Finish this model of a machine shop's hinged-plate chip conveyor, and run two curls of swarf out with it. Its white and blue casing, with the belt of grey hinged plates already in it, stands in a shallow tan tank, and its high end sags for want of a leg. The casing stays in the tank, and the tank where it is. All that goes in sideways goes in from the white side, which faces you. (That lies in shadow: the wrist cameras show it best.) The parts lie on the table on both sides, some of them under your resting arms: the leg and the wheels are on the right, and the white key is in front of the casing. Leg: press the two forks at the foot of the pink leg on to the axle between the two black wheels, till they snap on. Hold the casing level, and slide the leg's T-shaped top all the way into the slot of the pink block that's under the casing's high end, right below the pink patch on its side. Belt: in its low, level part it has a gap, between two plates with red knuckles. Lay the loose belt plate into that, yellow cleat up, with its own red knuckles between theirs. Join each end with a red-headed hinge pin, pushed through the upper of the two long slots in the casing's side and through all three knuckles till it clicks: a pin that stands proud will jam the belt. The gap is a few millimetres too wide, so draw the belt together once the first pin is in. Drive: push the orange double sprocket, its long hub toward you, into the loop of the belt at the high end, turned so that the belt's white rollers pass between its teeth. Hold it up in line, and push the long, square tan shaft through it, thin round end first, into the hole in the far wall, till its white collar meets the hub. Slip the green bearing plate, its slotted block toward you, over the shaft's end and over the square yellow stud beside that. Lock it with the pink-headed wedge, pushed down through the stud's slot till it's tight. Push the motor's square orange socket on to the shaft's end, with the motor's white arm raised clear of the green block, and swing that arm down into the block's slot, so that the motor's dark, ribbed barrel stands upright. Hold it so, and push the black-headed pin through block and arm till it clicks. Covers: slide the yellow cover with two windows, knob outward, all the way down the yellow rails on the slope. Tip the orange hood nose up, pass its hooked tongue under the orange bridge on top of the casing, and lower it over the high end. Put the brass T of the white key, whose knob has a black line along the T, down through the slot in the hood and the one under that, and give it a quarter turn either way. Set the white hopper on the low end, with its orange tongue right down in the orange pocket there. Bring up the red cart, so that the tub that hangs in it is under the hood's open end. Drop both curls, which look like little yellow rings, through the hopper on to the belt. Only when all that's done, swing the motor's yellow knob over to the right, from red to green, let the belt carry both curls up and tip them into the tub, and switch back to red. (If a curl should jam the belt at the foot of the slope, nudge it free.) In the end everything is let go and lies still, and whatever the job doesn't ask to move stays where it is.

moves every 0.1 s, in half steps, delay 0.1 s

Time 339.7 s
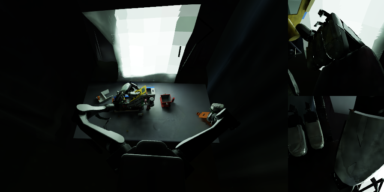C558 R650780382491599508436501424088 L492758420597521514487495599017

L468534500493498510490
L483522500498500506490
L480522501498500506490
L484520501498498506490
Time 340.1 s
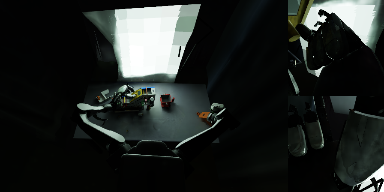C558 R650780382491599508436501424088 L489761420596523513487496599017

L487516501498498506490
L490514500497498505490
L489514502497498505490
L489514502497498505490
L489514502497498505490
L490512500498500506490
L490512500498500506490
L492512501
L492512501
L492512501
L492512501
L492512501
L492512501
L492512501
L492512501
L494506498499502504490
L495502497501504506490
L494502501497500505490
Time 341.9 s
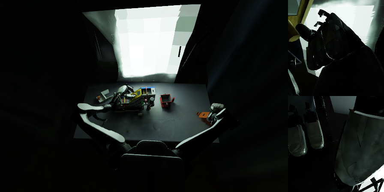C558 R650780382491599508436501424088 L488762420596524513488496599017

L496504502493496503490
L496506499
L491508499499500502490
L490512498
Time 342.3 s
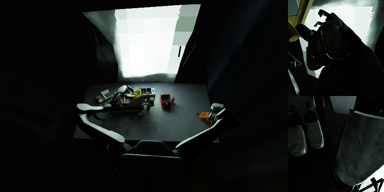C558 R650780382491599508436501424088 L488762420596525513487498599017

L488510499
L496502499
hold
hold
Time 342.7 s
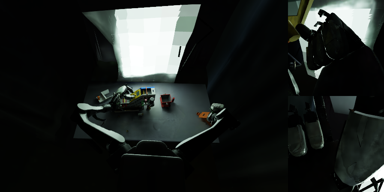C558 R650780382491599508436501424088 L487763420596526513487498599017

hold
R497520500 L500500500502502501529
R496542502 L503500500502502501529
R493554500 L503500500500500500520
R491558499 L508494499501500496512
R492550497 L483478493501502496508
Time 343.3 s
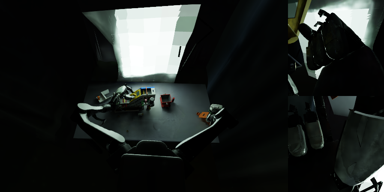C558 R650788383492599508436501423088 L486764420595528514486497599032

R496540499 L458464490500502497506
R497526498 L457468495502500501505
R498514499499500502460 L450482502501494506500
R498504499499500502460 L442496503496490509500
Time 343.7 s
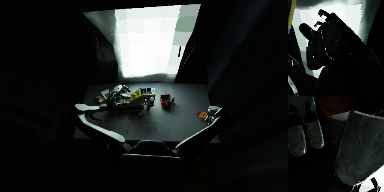C558 R649793383491599508436500423080 L477760420594529515485497599034

R502500501500500500460 L442502503492490511500
R502500501500500500460 L438504508494488513500
R502500501500500500460 L434510510492486514500
R500498500500500500460 L433516512491484516500
